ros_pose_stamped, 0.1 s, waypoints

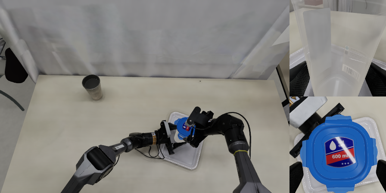R 346 -238 175, 22 36 -90, 84 -54 -2, 99. L 358 -211 56, 19 -95 -23, -98 -20 1, 72. Camera 64 -37 992, 47 0 -88, 1 -100 1
right_pose: {position: {x: 0.3461, y: -0.2382, z: 0.1747}, orientation: {x: -0.858, y: -0.464, z: -0.188, w: 0.111}}
right_gripper: {position: 0.0988}
left_pose: {position: {x: 0.3580, y: -0.2113, z: 0.0556}, orientation: {x: 0.612, y: -0.493, z: 0.476, w: 0.395}}
left_gripper: {position: 0.0720}

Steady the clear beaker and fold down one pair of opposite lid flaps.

right_pose: {position: {x: 0.3454, y: -0.2384, z: 0.1700}, orientation: {x: -0.860, y: -0.464, z: -0.185, w: 0.109}}
right_gripper: {position: 0.0994}
left_pose: {position: {x: 0.3586, y: -0.2108, z: 0.0555}, orientation: {x: 0.614, y: -0.495, z: 0.473, w: 0.392}}
left_gripper: {position: 0.0651}
